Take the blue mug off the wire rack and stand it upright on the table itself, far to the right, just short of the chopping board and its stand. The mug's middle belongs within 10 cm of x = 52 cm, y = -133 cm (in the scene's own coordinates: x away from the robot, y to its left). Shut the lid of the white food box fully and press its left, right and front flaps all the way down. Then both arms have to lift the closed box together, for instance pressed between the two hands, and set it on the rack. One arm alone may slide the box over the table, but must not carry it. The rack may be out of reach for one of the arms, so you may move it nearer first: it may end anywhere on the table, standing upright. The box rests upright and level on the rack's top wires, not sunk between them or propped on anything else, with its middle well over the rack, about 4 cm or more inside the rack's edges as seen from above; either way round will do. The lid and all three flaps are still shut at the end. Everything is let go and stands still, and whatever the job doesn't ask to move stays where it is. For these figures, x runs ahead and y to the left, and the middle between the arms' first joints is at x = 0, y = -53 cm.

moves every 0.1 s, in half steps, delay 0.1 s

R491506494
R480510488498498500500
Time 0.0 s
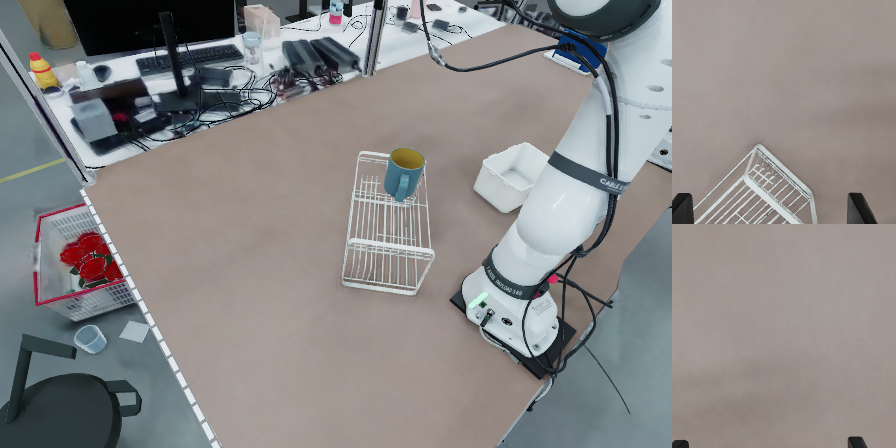C549 R717575627499600507584497553088e800525539 L522577467505600496579499562088e592526378

R456522472496496499493
R432532460496494499493
R402548441494492497485
R380558431492492499492
R363566422490490498484
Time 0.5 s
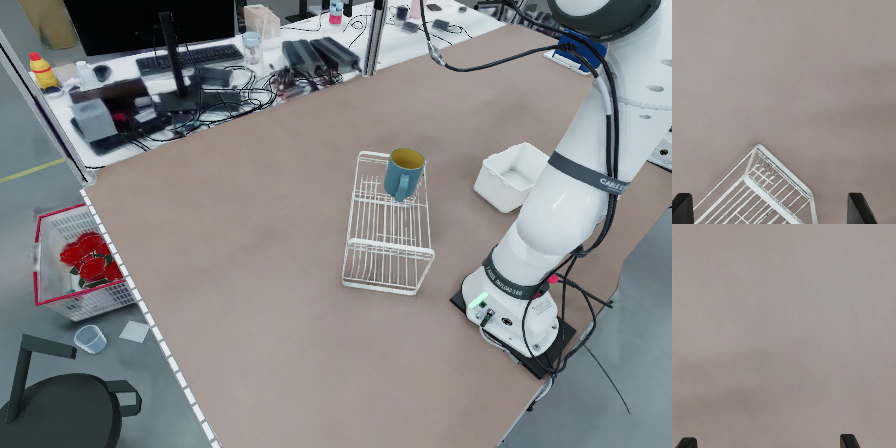C549 R708580620501600504582497557077e796526540 L522577467505600496579499562088e592526378

R355566423490490498491
R354562418490490498483 L508504499
R356558417492492499491 L514510498
R370550405496494501481 L535520498496500497500
R382542395500494502489 L553528497
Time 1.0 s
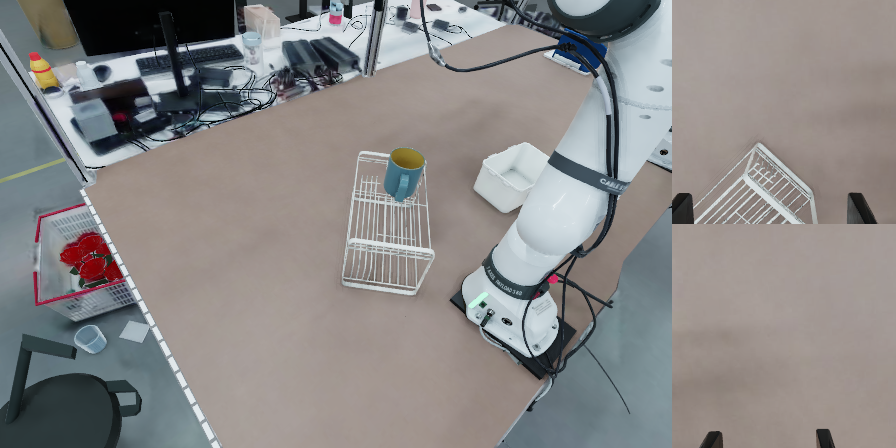C549 R683594602503600498577499563056e786529544 L523578467506600495579499562088e592526377

R403530378505496505479 L580540495494502497494
R419522365509498508489 L599548492494502497494
R435516355513500508478 L614554487494502497491
R449518347515502509488 L621556482494500497500
R461518345517502509478 L623558478495500495493
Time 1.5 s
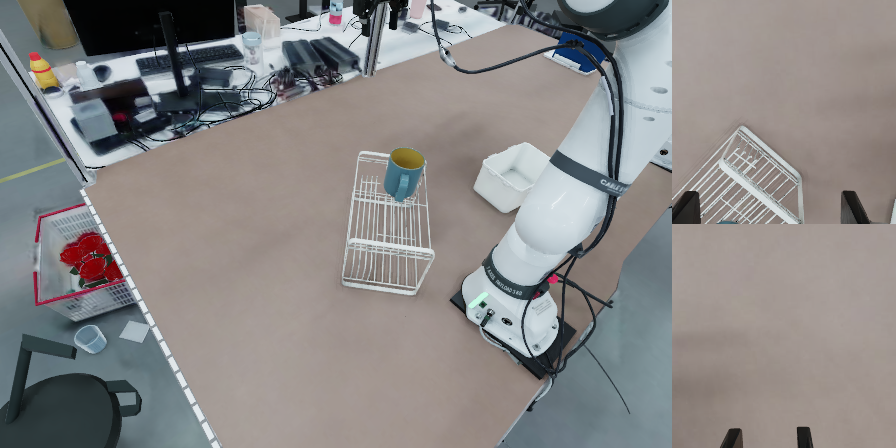C549 R664602576499600497575502566029e779532542 L535588468509599489580500560081e596525376

R467516344519502509489 L624558476495500495500
R479516346520502512482 L622558476495500495493
R485518347522502512492 L621560478495500495500
R499522350526502516488 L621560478494500497493
R509526349527502519495 L621560480496500497500
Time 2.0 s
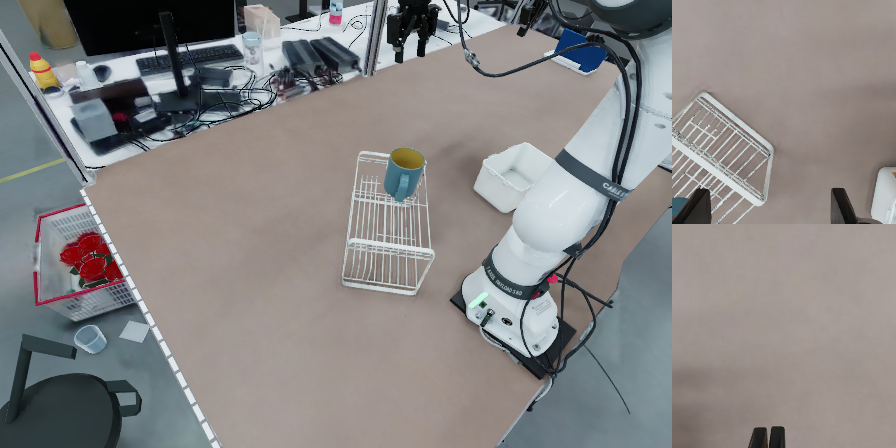C549 R655607543493600505575502566005e780530534 L556600466513598482581500559072e602523372

R525530350531502521500 L619558480497500495493
R539532352533502524500 L619558480497500495500
R547534354534502526500 L615556479495500495493
R549534354534502528500 L615556479494500497500
R556536361533502530500 L615556481494500497493
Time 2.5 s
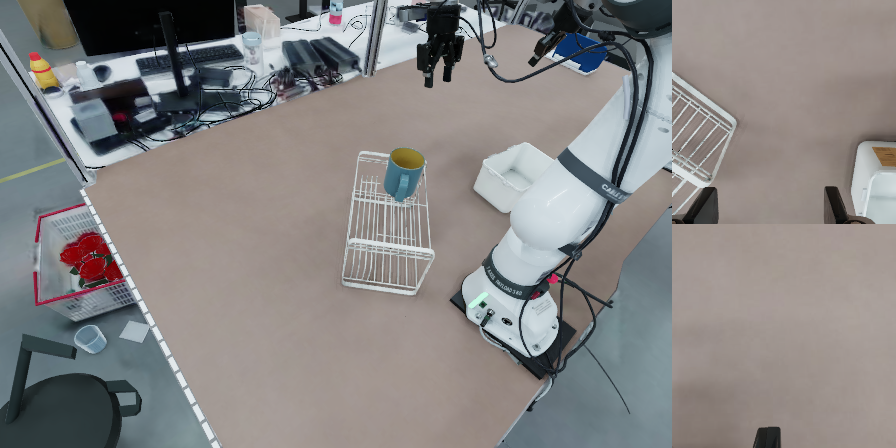C549 R657615511482596522576500565000e784528524 L577613464517596476582500557063e607523370

R559538366533500530500 L617558481497500495500
R571542378535500532500 L614556483497500495493
R582544386535500532500 L614558483497500495500
R598550399537500535500 L612556482495500495493
R610554411539500535500 L612558484495500495500
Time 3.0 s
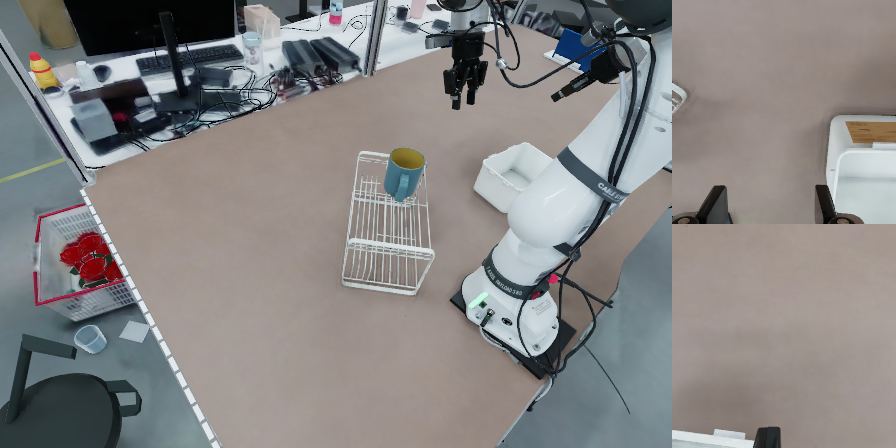C549 R670625482466585540576500565000e787528517 L598625462520593470583500556054e609523371

R615556420541500535500 L610560488495500495493
R614558424539500535500 L609562492493500495500
R595552431533500530500 L596556496493498495495
R577548438528500527500 L585550498495498493500
R548536455521500520500 L564538503497498493500
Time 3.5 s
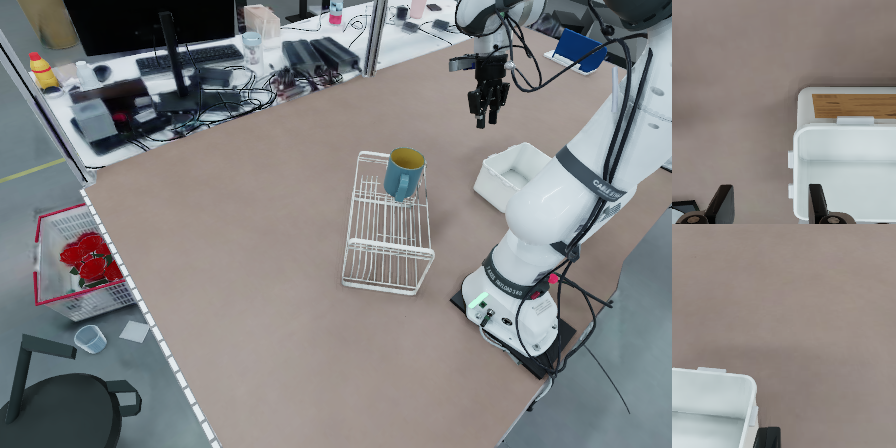C549 R693637466450564558576499565000e787529509 L617636459521591465584501554047e611523373

R528526468515502517500 L548528502
R505512481510502512500 L532516503
R492498488505502509500 L522508504
R487492492503500507500 L515502505
R487488496 L515502505
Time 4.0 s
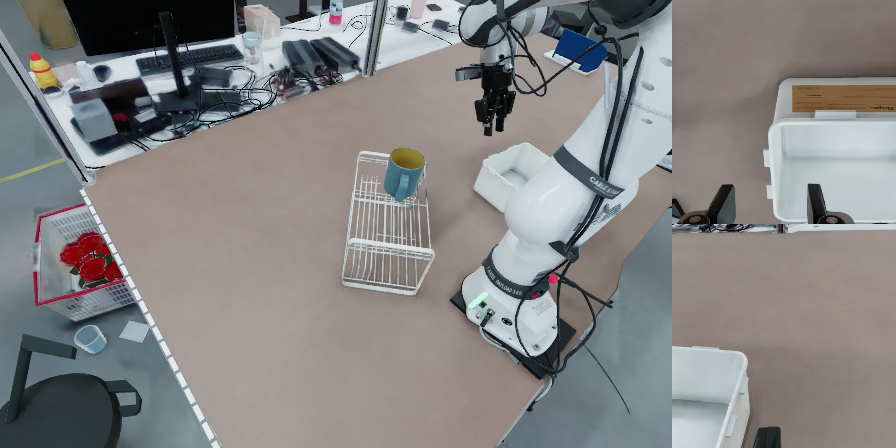C549 R700642461447557563576499565000e781533505 L623640459523590464584500554046e610524376

R489488496503500505500 L512502502
R488488498 L508502501
R490492496 L504500501
R495496495
R499500496
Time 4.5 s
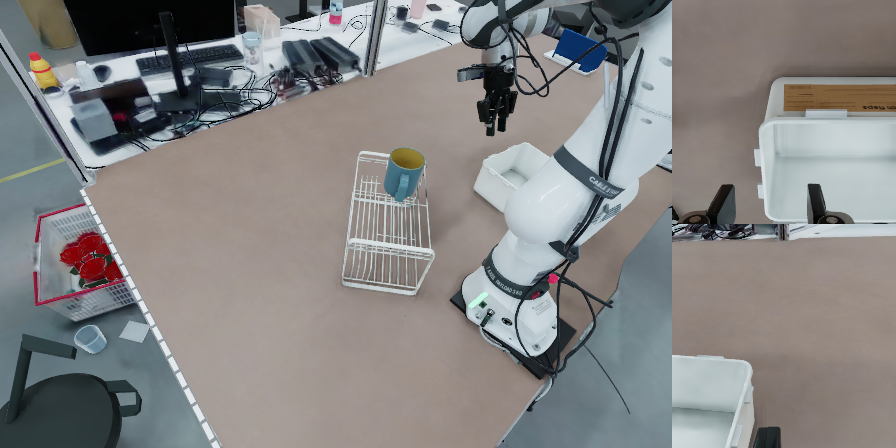C549 R698641461446555564576500565000e781533504 L624640459524591465584500555046e610524376

R501502496
hold
hold
hold
hold
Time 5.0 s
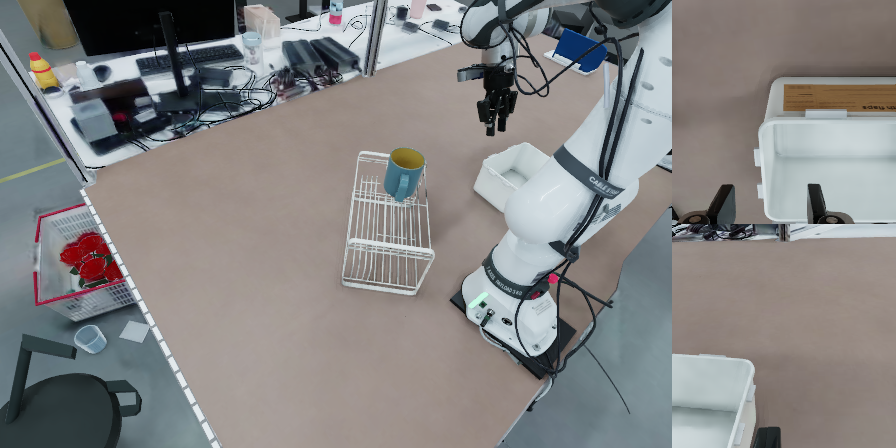C549 R698641461446555564576500565001e780533504 L624640459524591465584500555046e610524376

hold
L499508492
L498518486
L499540469
L499560455498502500500
L503578448
L509586445
L514586452
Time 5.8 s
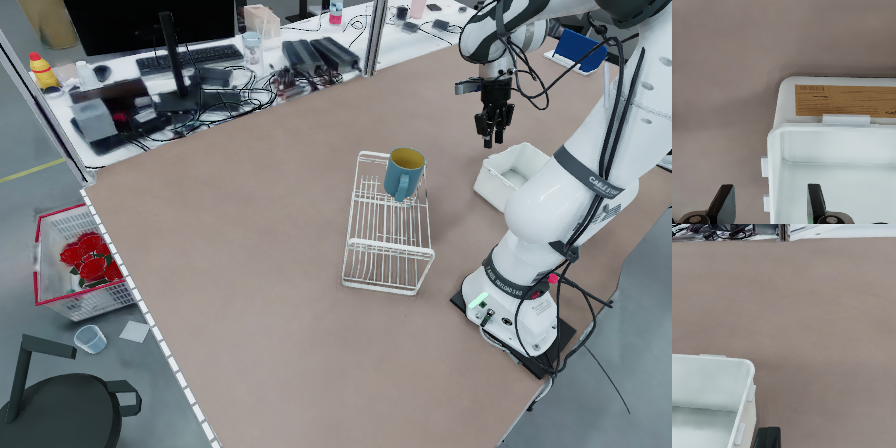C549 R698641460446555564576500565000e780533504 L624649454523590464583501556046e610524376

L519580459500506498500
L517568470500506498500
L516556476500506498500
L513540484
L510530489
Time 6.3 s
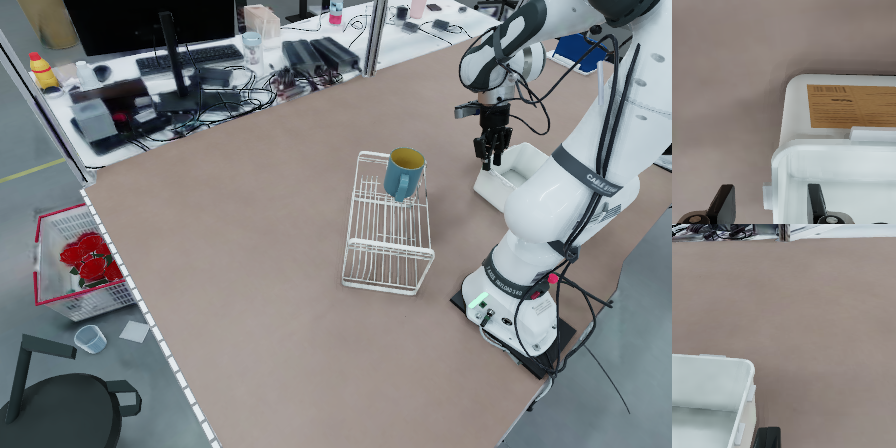C549 R698641460446555564576500565000e780533504 L627662447523590464583501556046e610524378

L505518493501504496490
L505510497500504498490
L503506496500504498490
L502504498
L502504498
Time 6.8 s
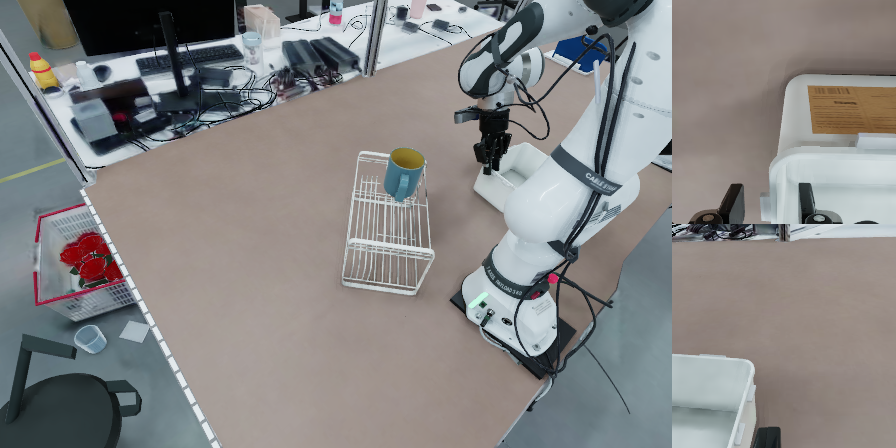C549 R698641460446555564576500565001e780533504 L628665446523590464583501556036e609525380

L502504498
L502504498
L502504498
L502504498
hold
L500500500500500498475
L500500500500500500475
